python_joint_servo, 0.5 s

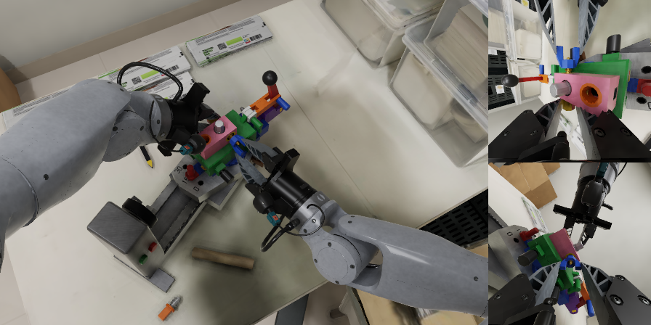R joints -103 -44 57 -113 -26 15 -27, 437 -144 155, 97 24 -1, 12 -46 88, 33. L joints -11 -84 48 -66 -15 -28 -5, 524 -122 156, 16 -70 -70, -17 68 -71, 21. Camera 117 23 809, 41 -21 -89, -47 -89 0
right.servo_j([-1.798, -0.774, 0.993, -1.966, -0.446, 0.255, -0.465])
right.gripper.move(0.033)
left.servo_j([-0.198, -1.461, 0.832, -1.147, -0.260, -0.482, -0.093])
left.gripper.move(0.021)

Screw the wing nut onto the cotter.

right.servo_j([-1.888, -0.876, 1.124, -1.968, -0.049, -0.014, -0.413])
right.gripper.move(0.000)
left.servo_j([-0.198, -1.461, 0.831, -1.148, -0.260, -0.484, -0.093])
left.gripper.move(0.000)
